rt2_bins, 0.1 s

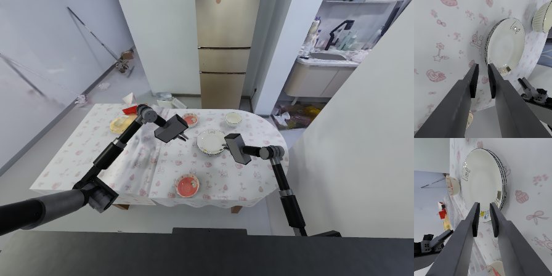R 619 -83 108, 58 46 -67, -51 -43 -74, 13. L 650 143 140, 17 -48 -86, 30 -81 51, 12. Base. Camera 144 2 775, 63 2 -78, 2 -100 -1

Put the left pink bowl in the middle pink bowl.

0 128 128 128 128 128 128 217 128 128 128 128 128 128 217 130 129 128
